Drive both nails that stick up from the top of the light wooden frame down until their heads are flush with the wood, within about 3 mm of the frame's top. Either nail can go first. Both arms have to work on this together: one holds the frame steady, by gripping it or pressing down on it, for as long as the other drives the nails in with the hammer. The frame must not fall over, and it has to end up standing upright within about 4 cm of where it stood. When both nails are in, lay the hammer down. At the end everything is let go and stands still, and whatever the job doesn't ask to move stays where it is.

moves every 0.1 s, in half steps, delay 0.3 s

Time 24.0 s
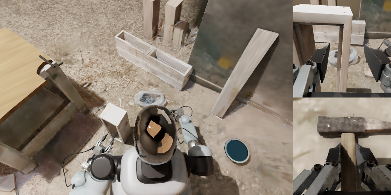C562 R565889416483582555596501528020e577782296 L442776331547510588588500453050e428719192

R504498500500500500523
R504498500500500500523
R504498500500500500520
R502504496500500500507
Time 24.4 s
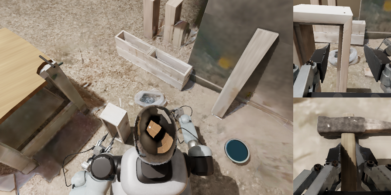C562 R565889417483581556596501528020e578782296 L442776331547510588588500453050e428719192

R500504496
R500504496
R500504496
R500504496
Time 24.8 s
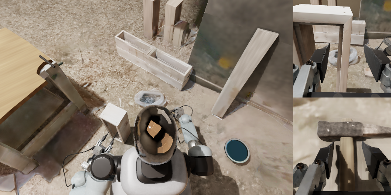C562 R565888417483581556596501528041e578782295 L442776331547510588588500453050e428719192

R503484490
R504464482
R508434479
R508414475
R506408476
R504412476e541490447
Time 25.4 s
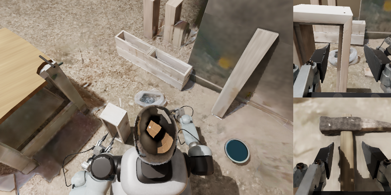C562 R566884414483582555596501528041e580782290 L442776331547510588588500453050e428719192

R501432484e537488465
R503454490
R494478496
R496492498
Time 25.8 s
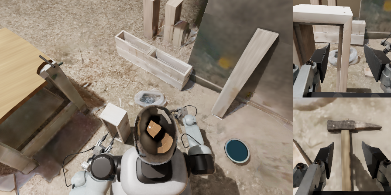C562 R569868408483581556596501527041e586781279 L442776331547510588588500453050e428719192

hold
hold
hold
hold
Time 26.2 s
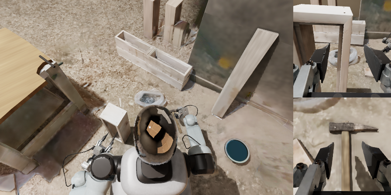C562 R568864407483581556596501528041e588781277 L442776331547510588588500453050e428719192

hold
hold
hold
hold
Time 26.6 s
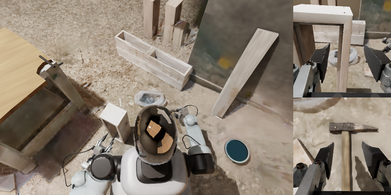C562 R568864407483581556596501528041e588781277 L442776331547510588588500453050e428719192

hold
hold
hold
hold
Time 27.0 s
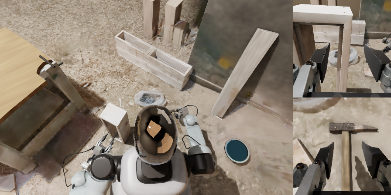C562 R568864407483581556596501528041e588781277 L442776331547510588588500453050e428719192

hold
hold
hold
hold
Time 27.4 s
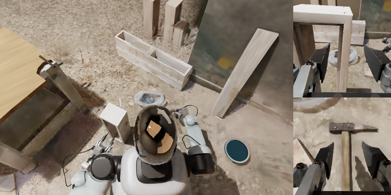C562 R568864407483581556596501528041e588781277 L442776331547510588588500453050e428719192

done
